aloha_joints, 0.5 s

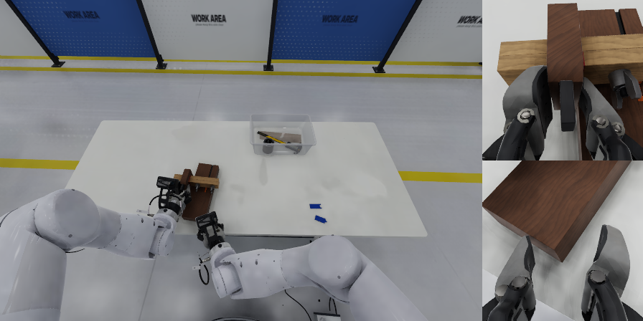R joints -23 -99 -41 -65 41 35 -48, 422 159 30, 80 48 -37, 45 -88 -16, 54. L joints -5 -69 74 -83 -58 12 63, 543 252 71, 94 -14 -32, -14 -99 0, 24. Camera 174 14 808, 56 2 -83, 3 -100 -1
[-0.079, -1.198, 1.294, -1.454, -1.009, 0.212, 1.096, 0.20, -0.403, -1.730, -0.714, -1.136, 0.714, 0.617, -0.834, 0.45]

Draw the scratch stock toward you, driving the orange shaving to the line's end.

[-0.078, -1.149, 1.284, -1.531, -0.970, 0.255, 1.134, 0.00, -0.403, -1.730, -0.714, -1.136, 0.714, 0.617, -0.834, 0.45]
